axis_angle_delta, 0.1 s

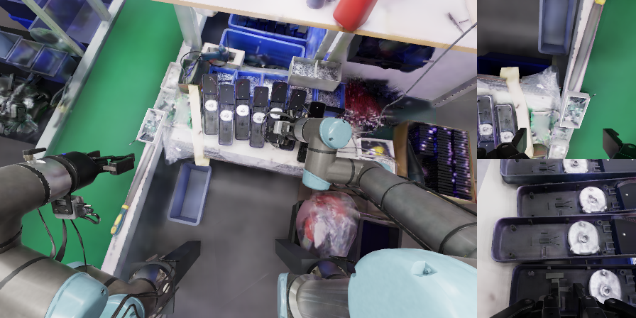R 576 -160 62, 44 28 -85, 90 -13 42, 20. L 402 323 277, 48 -5 -88, 10 100 0, 87. Camera 264 6 767, 25 -1 -97, -2 -100 1

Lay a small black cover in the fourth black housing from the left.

right position: -3.5 -4.7 4.4; rotation: -0.81 0.20 -0.55 3.5; gripper: 2.0
left position: 0.0 0.0 0.0; gripper: 8.7
